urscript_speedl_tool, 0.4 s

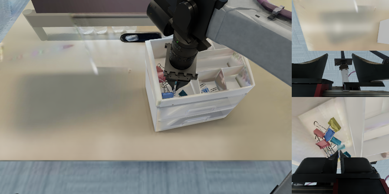R 86 380 271, 6 96 28, 99 -1 -15, 6. L -358 238 214, 1 88 47, 100 -1 0, 87. Camera 550, 0 85 52, 100 0 0

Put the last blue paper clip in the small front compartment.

speedl(in_tool([0.015, 0.015, -0.094, 0.18, 0.17, 0.06]), a=5) # right
rq_move(255) # right
speedl(in_tool([0.000, 0.000, 0.000, 0.00, 0.00, 0.00]), a=5) # left
rq_move(0) # left
